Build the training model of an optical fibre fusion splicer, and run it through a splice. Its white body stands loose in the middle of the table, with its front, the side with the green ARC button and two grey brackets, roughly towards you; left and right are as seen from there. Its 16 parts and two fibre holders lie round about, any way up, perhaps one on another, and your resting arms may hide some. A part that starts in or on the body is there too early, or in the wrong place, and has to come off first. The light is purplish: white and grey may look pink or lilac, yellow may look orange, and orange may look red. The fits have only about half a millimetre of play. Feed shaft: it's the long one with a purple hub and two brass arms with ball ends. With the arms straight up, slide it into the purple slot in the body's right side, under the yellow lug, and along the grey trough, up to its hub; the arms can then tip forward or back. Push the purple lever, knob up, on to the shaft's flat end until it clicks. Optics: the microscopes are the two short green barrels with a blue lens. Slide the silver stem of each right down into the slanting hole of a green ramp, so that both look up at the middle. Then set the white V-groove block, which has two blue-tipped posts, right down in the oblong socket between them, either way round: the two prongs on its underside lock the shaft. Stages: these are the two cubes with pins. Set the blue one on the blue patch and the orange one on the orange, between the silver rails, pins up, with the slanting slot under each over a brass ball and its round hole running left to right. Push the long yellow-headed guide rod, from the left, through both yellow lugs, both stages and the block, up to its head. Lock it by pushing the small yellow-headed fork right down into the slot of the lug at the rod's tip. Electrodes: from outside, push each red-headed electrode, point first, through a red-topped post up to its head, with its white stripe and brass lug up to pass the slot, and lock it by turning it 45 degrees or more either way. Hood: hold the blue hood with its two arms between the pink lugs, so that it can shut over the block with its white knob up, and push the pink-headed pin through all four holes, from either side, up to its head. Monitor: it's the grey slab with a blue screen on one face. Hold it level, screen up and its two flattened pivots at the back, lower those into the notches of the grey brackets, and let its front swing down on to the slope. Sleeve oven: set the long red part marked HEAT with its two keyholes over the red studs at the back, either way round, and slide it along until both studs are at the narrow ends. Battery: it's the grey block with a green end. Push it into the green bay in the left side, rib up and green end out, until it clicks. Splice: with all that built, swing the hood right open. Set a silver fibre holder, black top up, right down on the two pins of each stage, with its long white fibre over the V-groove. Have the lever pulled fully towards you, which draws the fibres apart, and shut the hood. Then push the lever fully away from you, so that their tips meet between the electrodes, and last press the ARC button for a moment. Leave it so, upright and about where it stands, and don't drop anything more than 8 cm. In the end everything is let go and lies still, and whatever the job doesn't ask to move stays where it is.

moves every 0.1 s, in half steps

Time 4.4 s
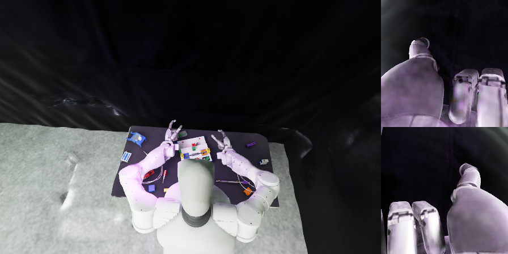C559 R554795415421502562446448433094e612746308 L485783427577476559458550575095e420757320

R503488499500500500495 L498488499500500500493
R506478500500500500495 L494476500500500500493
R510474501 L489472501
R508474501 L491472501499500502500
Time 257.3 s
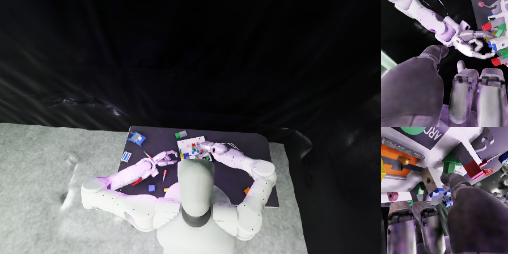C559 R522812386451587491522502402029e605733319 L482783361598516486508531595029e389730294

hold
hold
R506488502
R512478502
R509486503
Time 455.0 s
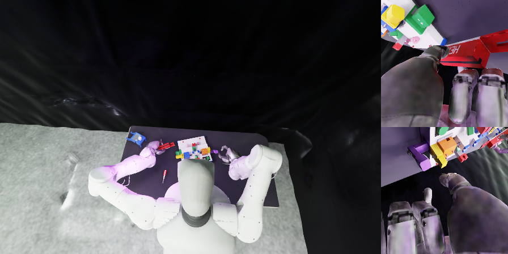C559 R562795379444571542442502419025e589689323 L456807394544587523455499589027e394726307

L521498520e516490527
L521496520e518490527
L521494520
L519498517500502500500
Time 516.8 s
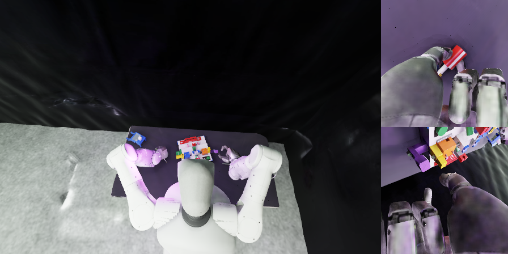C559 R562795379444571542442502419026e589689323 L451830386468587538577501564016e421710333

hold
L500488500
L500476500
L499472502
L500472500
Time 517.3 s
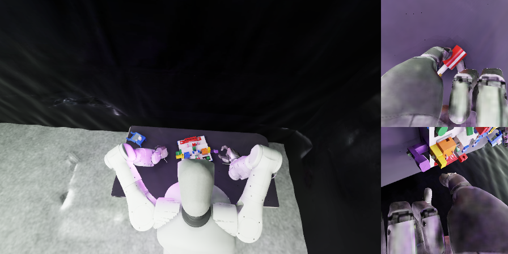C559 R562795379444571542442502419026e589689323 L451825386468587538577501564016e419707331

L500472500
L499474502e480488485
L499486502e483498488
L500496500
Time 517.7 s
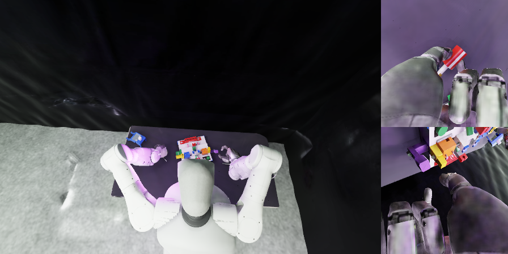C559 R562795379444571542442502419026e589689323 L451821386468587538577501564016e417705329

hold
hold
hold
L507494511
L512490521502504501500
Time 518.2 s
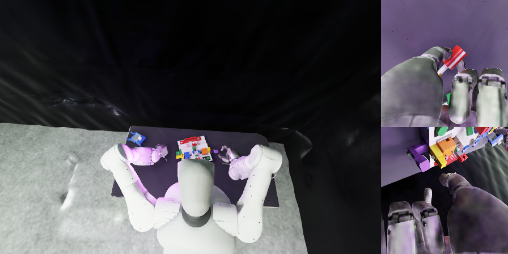C559 R562795379444571542442502419026e589689323 L451821386468587537577501564016e417705329

L513490523502506501500
L514490522502506501500
L514490520
L514490522499504502500
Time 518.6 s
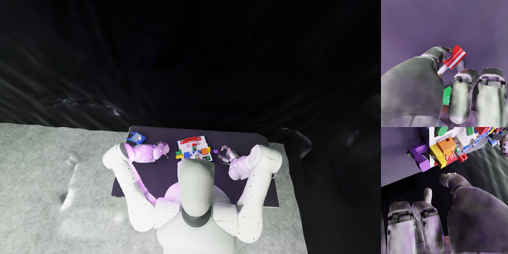C559 R562795379444571542442502419026e589689323 L454818392469586540579501561016e419704331

L514490522499506502500
L510494514
L513494513500504500500
L515492518
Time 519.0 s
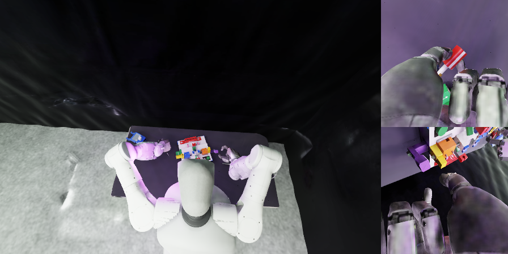C559 R562795379444571542442502419026e589689323 L457816396469586541581501558016e422704332

L516492520502504501500
L516492520502506501500
L519492519
L519492519500504500500
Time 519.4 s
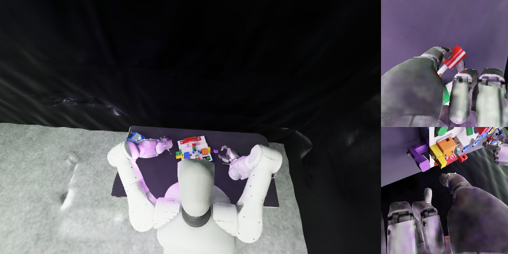C559 R562795379444571542442502419026e589689323 L460814400470585543583501555016e424704334

L516492520502506501500
L510494514
L513494511500504500500
L520494515
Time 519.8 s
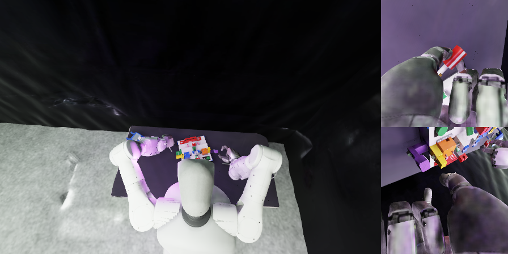C559 R562795379444571542442502419026e589689323 L463813404471585544585501553016e426704335

L521494518500504500500
L519494517500506500500
L521492518500506500500
L521492518500506500500
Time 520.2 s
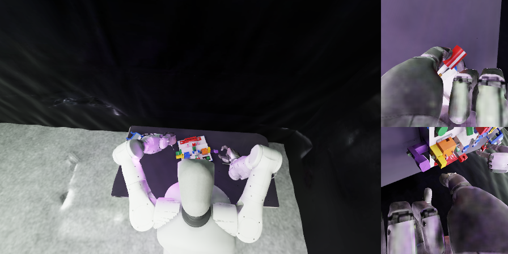C559 R562795379444571542442502419026e589689323 L467811408473585546587501549016e430705336

L521494518
L513496511
L516496510500504500500
L521494513500506500500
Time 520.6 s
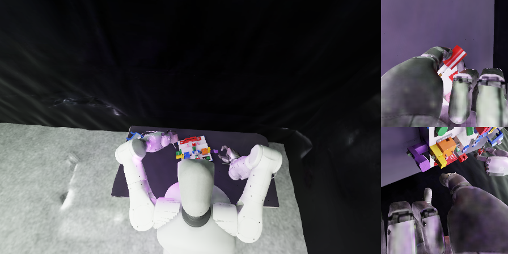C559 R562795379444571542442502419026e589689323 L471810411474585546588501547016e432705337

L525494515501506498500
L523494514
L523496514500504500500
L525494515500506500500
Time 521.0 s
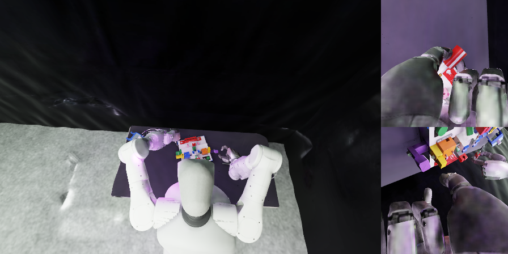C559 R562795379444571542442502419026e589689323 L475809414476585548590500544016e435706339

L525494513
L516496510
L516498508500504500500
L522496510501506498500
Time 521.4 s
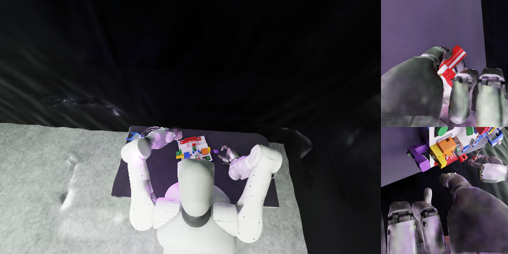C559 R562795379444571542442502419026e589689323 L479807417478585548591500542016e438707339

L526496511
L526496511500504500500
L526496511500506500500
L526496511499506497500
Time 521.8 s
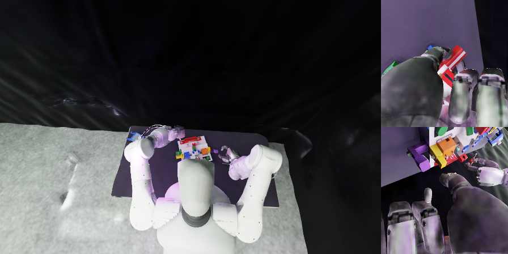C559 R562795379444571542442502419026e589689323 L484807419480585549592499539016e441709340

L526496511
L518496508
L519498506501504498500
L523498508
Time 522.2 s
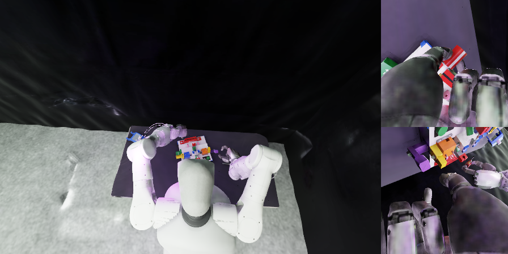C559 R562795379444571542442502419026e589689323 L489806421482585550593498536016e444711341

L527498507498504499500
L529498508498506499500
L529498508
L527498507499504497500
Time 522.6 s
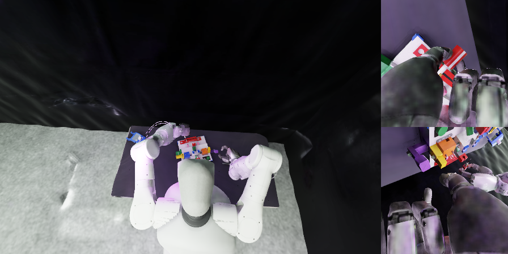C559 R562795379444571542442502419026e589689323 L495805423484585550594498533016e448713342

L527500507499506497500
L520500505
L520502503
L523502501501502498500
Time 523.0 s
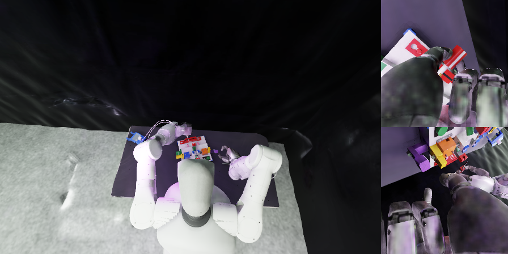C559 R562795379444571542442502419026e589689323 L499805424486586550595497531016e451715343

L523504500499504497500
L520502503
L521502501499504497500
L518502502
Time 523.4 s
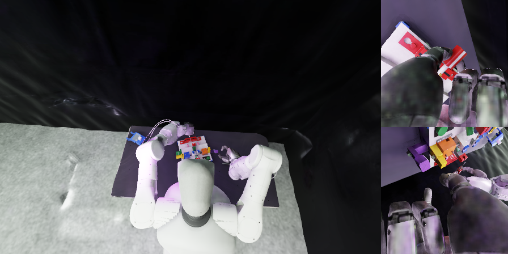C559 R562795379444571542442502419026e589689323 L503805425489586549596496529016e453717343

L515504501
L515502501501502498500
L513502500
L513502500
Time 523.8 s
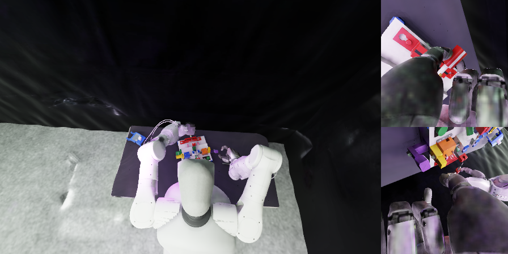C559 R562795379444571542442502419026e589689323 L506806425490586550596495528016e455719343

L513502500498502499500
L511502499e498514499
L507504498e492510499
L501506496
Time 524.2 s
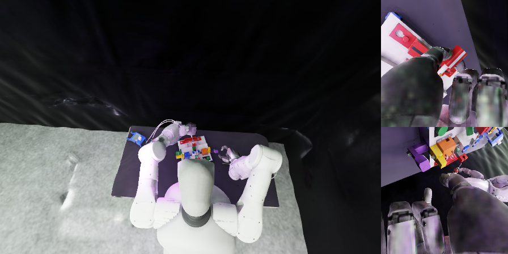C559 R562795379444571542442502419026e589689323 L508806425491587549596495527016e455721343

L502504494
L502504494
L501506496
L503506497
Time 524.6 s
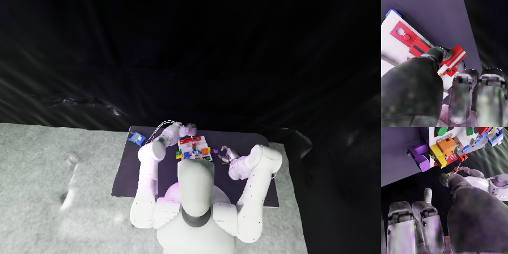C559 R562795379444571542442502419026e589689323 L508807424491587549596495527016e454720343

L504506495
L504506495
L504506495
L501504496
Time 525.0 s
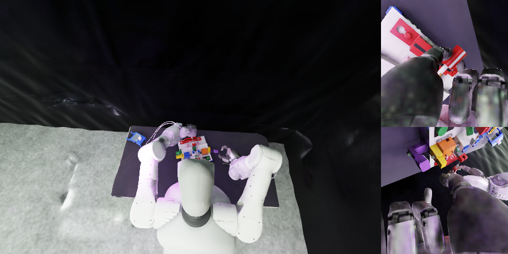C559 R562795379444571542442502419026e589689323 L508809423491587549596495527016e454721343

hold
hold
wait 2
L500498500497504497500
L501498498494506494500
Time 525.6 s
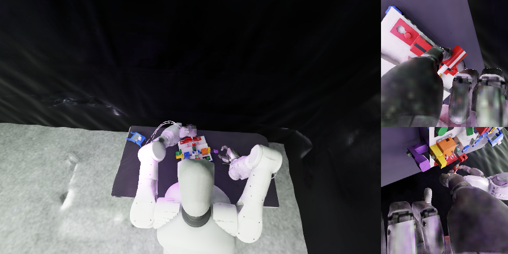C559 R562795379444571542442502419026e589689323 L508808423493587548597494525016e454721343

L499500497496504494500
hold
hold
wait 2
L503500491
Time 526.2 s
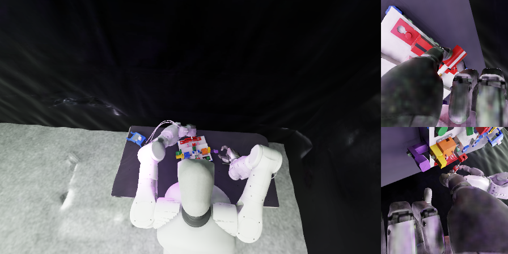C559 R562795379444571542442502419026e589689323 L509809422495588547597492524016e454722343

L506500481
L504500489
L501500490
L503500484
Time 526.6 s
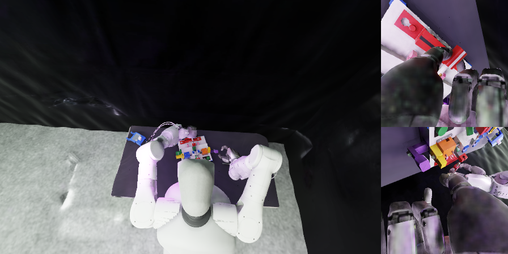C559 R562795379444571542442502419026e589689323 L510809419495588547597492524016e452719343

L503498484
L501498492
L501500492
L502500488
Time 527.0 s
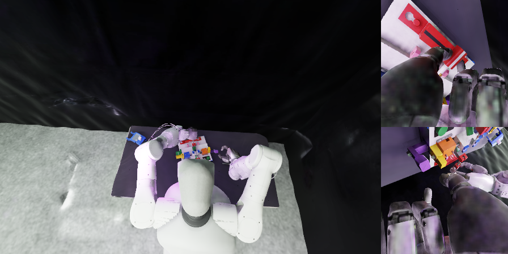C559 R562795379444571542442502419026e589689323 L510809416495588547597492524016e451717343

L501498490
L501498492
L503500492
L501500496
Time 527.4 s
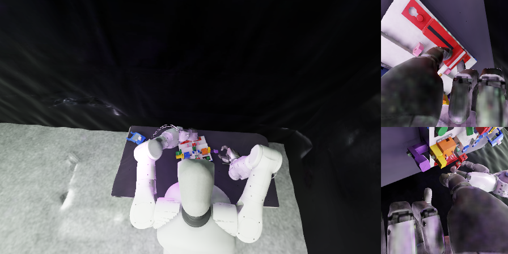C559 R562795379444571542442502419026e589689323 L511809414495588547597492524016e450716343

L499500496
L500500494
L503500492
L502498494
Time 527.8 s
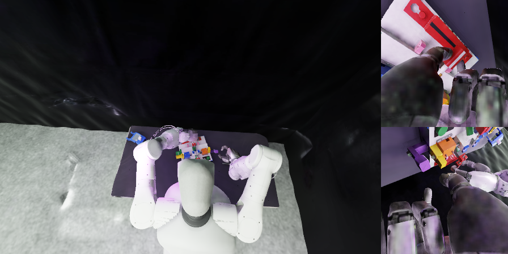C559 R562795379444571542442502419026e589689323 L511809412495588547597492524016e450715342

L499498496
L500500494
L502500494
L502500494
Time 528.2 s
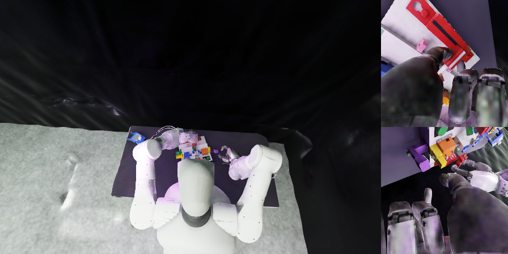C559 R562795379444571542442502419026e589689323 L511809411495588547597492524016e449714342

L501500496
L502500494
L503500492
L503500492
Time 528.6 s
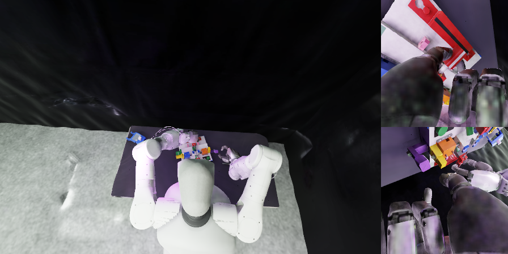C559 R562795379444571542442502419026e589689323 L512809410495588547597492524016e449714342

L501500496
hold
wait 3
L501500496
L503500492
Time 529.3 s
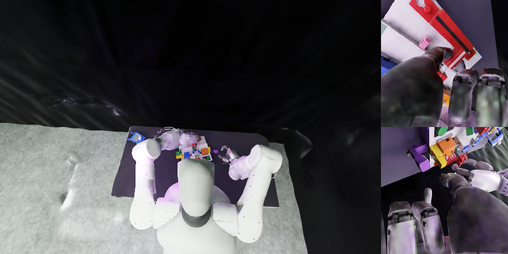C559 R562795379444571542442502419026e589689323 L512809409495588547597492524016e449713342

L501500492
L501500492
L503500492
L503500492
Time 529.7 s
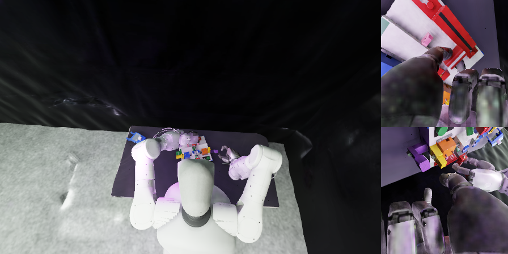C559 R562795379444571542442502419026e589689323 L512809407495588547597492524016e448712342

L503500492
L503500492
L503500492
L503500492
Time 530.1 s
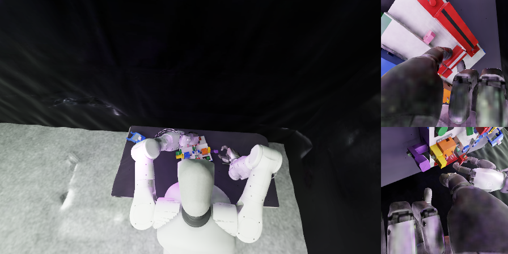C559 R562795379444571542442502419026e589689323 L512808406495588547597492524016e448712342

L503500492
L502500494
L502500494
L501502496
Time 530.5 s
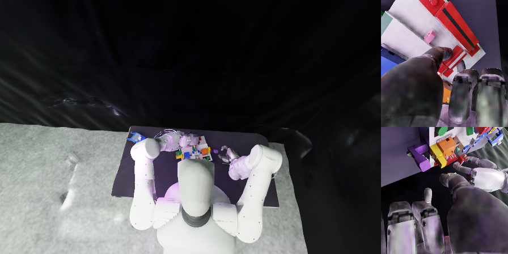C559 R562795379444571542442502419026e589689323 L512808405495588547597492525016e447711342

L501502496
L501500496
hold
L501502496
L501502496
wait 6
L501500496503500484500
L501502496508500469500
L501502498508500465500
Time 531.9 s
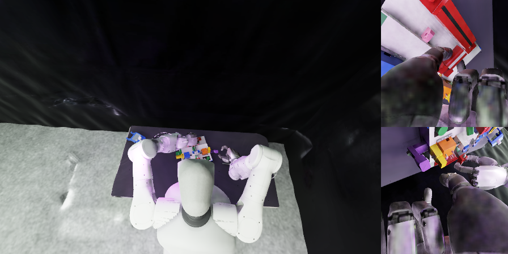C559 R562795379444571542442502419026e589689323 L512808405508586551594477524016e443714341

L501502498506500464500
L501502496508500465500
L501502496507500467500
L501502496507502467500
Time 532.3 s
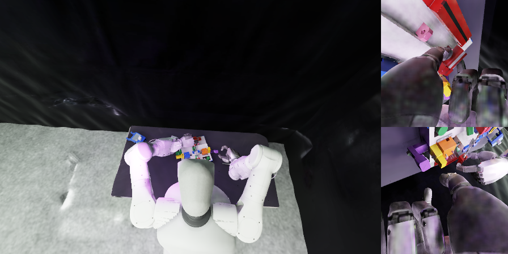C559 R562795379444571542442502419026e589689323 L512808405529577556585452522016e437722340

L501502496508502465500
L501504496506500464500
L503502497508500465500
L503502497505502480525
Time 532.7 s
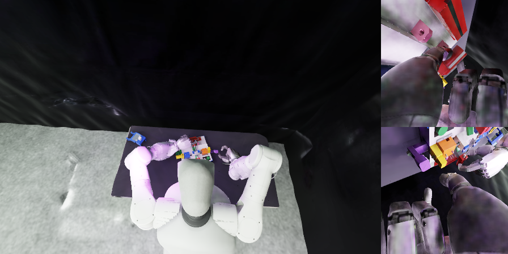C559 R562795379444571542442502419026e589689323 L513809405548564560570431518020e435731339

L501504496499502496525e493514496
L500502500500500500511e493508496
L497500503
hold
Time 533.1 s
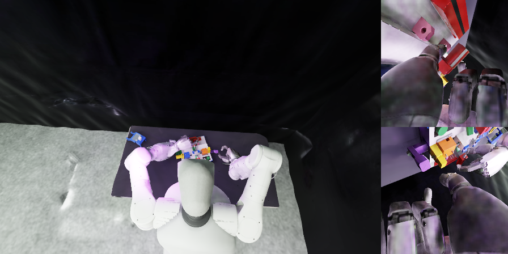C559 R562795379444571542442502419026e589689323 L513809404549564560569430518035e434732338

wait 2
L499500502497500516500
L499500502494500530500
L499496502493500532500
L500498500493500533500
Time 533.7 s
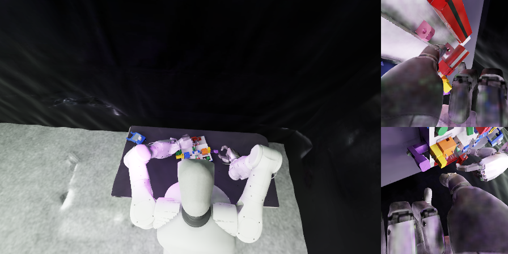C559 R562795379444571542442502419026e589689323 L513809405536574557580444521035e435726339

L502496501493500533500
L502496501492500531500
L502498501492500531500
L502498501493500533500e538462507
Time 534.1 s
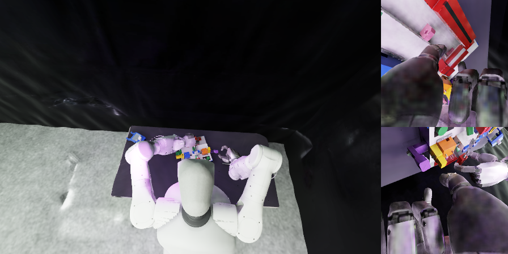C559 R562795379444571542442502419026e589689323 L513809405514585551592471524035e440717341

L502498501493502533500e540464505
L502496501493502533500
L502498501493500533500
L502498501493500532500
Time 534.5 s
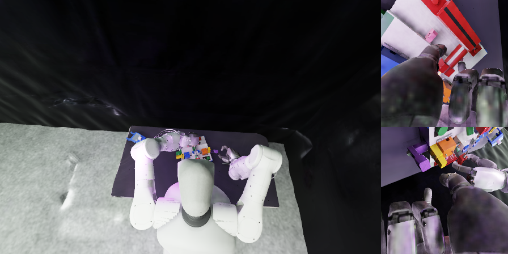C559 R562795379444571542442502419026e589689323 L513809405491588546597496525035e448711342

L503498499496500518477
L503498499499500504477
L500500500500500500492
hold
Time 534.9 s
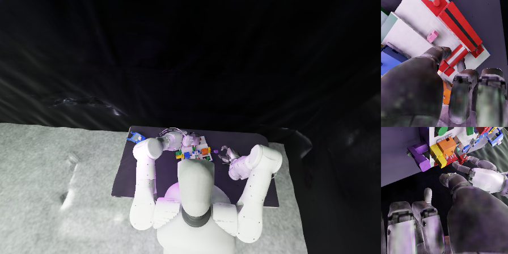C559 R562795379444571542442502419026e589689323 L513809404487588545597501525020e450710342

hold
hold
L500500500503500484500
L500500500507500468500
L499500502508500465500
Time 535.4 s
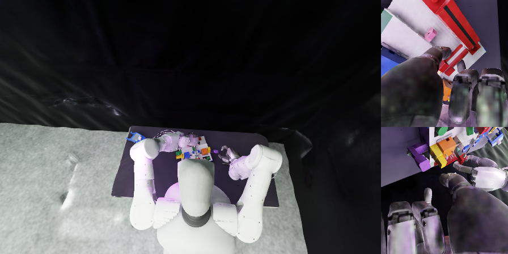C559 R562795379444571542442502419026e589689323 L513809405501588548596486524020e446712342

L499500502508500465500
L500500500508498465500
L500500500510498465500
L500502500508500465500
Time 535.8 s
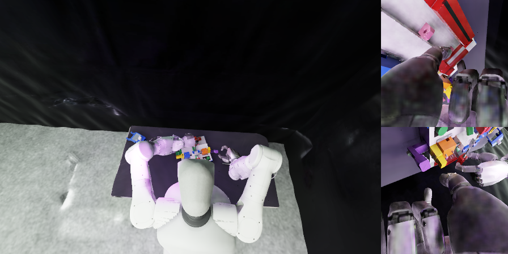C559 R562795379444571542442502419026e589689323 L513809405523581554589460522020e439718341

L500502500508500465500
L500502500505498480500
hold
hold
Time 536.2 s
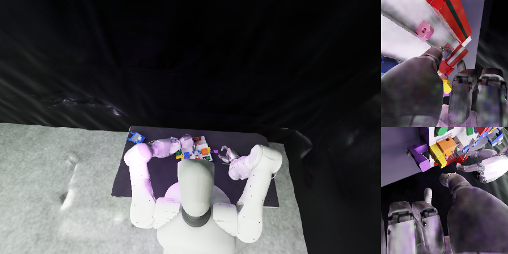C559 R562795379444571542442502419026e589689323 L513809405533576556583448521020e436723340

hold
L500500500500500500517
L500500500500500500517
L500502500500500500508
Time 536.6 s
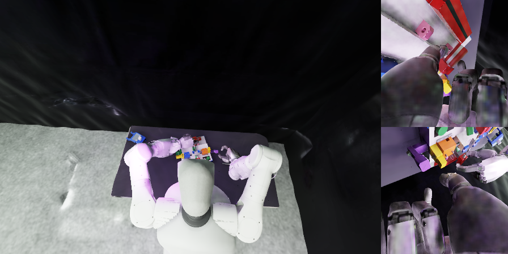C559 R562795379444571542442502419026e589689323 L513809405533576556583448521030e436723340

hold
hold
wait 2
L496490494
L492482487
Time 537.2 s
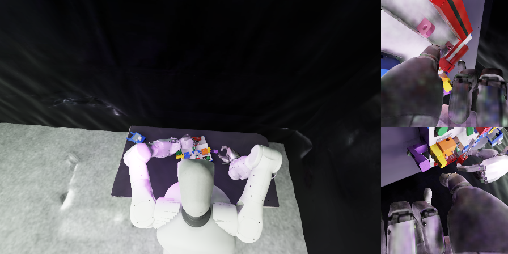C559 R562795379444571542442502419026e589689323 L513807403533576556583448521031e435722340

L492488493
L492488493
L492482487
L490478486
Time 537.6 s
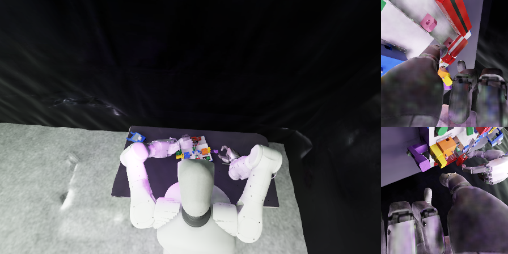C559 R562795379444571542442502419026e589689323 L511804401533576556583448521031e432718339

L489480488
L493490496
Le506492502
Le508492503
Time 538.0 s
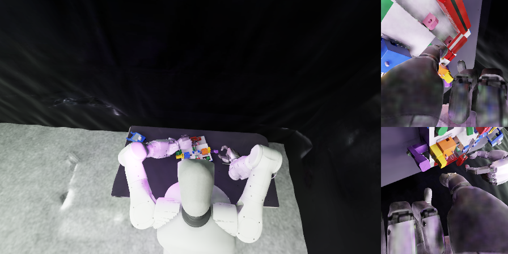C559 R562795379444571542442502419026e589689323 L510802400533576556583448521031e431716338

hold
hold
hold
R510508497498498495506
R519514494494496487506
